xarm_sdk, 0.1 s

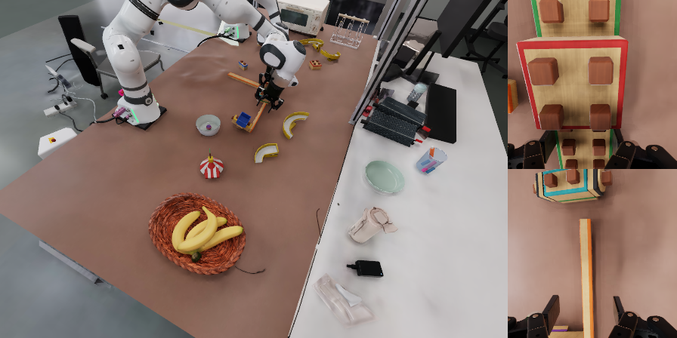R 532 -246 81, -32 -3 -95, 94 9 -32, 63. L 472 -28 14, 2 -26 -96, 100 8 0, 64. Camera 851 -1151 851, -20 55 -81, 90 43 7
right.set_servo_cartesian([532.1, -246.3, 80.6, -161.3, -0.2, 95.1])
right.set_gripper_position(603)
left.set_servo_cartesian([472.0, -27.9, 14.1, -179.9, 15.2, 94.3])
left.set_gripper_position(607)

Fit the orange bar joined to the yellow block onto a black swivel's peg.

right.set_servo_cartesian([528.3, -245.3, 71.5, -161.4, -0.2, 95.1])
right.set_gripper_position(249)
left.set_servo_cartesian([472.2, -28.1, 14.1, -179.9, 15.3, 94.3])
left.set_gripper_position(226)
